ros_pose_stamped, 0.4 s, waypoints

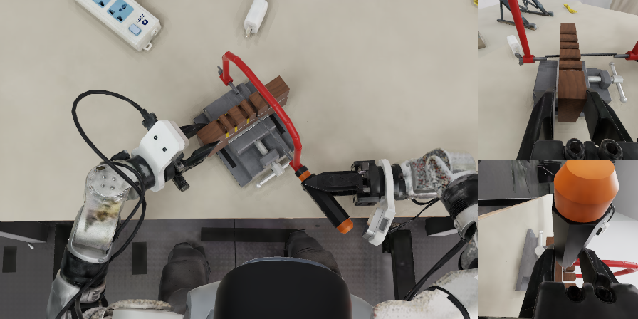R 214 -61 80, -10 99 -2, 5 3 100, 25. L 273 94 93, 58 -72 -39, -78 -63 1, 26. Camera 59 37 934, 21 1 -98, 6 -100 0
right_pose: {position: {x: 0.2142, y: -0.0608, z: 0.0799}, orientation: {x: 0.019, y: -0.715, z: -0.697, w: 0.052}}
right_gripper: {position: 0.0245}
left_pose: {position: {x: 0.2729, y: 0.0943, z: 0.0933}, orientation: {x: 0.754, y: -0.356, z: 0.497, w: 0.240}}
left_gripper: {position: 0.0261}

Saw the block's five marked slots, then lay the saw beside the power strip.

right_pose: {position: {x: 0.2370, y: -0.0375, z: 0.0759}, orientation: {x: 0.031, y: -0.718, z: -0.693, w: 0.054}}
right_gripper: {position: 0.0000}
left_pose: {position: {x: 0.2731, y: 0.0952, z: 0.0933}, orientation: {x: 0.758, y: -0.353, z: 0.494, w: 0.238}}
left_gripper: {position: 0.0000}
